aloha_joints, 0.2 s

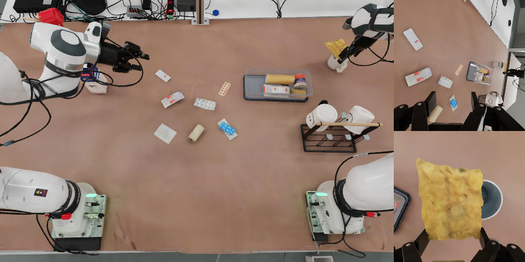R joints -7 24 -6 -110 6 133 -42, 611 -661 133, 1 1 -100, 44 -90 -1, 82. L joints -10 -8 -11 -140 -74 139 21, 485 236 289, 20 -74 -64, 18 -61 77, 62. Camera -85 18 1038, 36 1 -93, 0 -100 -2
[-0.171, -0.143, -0.195, -2.443, -1.293, 2.419, 0.359, 0.70, -0.123, 0.422, -0.107, -1.915, 0.098, 2.327, -0.735, 0.93]

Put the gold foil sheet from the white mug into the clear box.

[-0.171, -0.143, -0.195, -2.443, -1.293, 2.419, 0.359, 0.70, -0.099, 0.360, -0.081, -2.007, 0.053, 2.350, -0.831, 0.47]
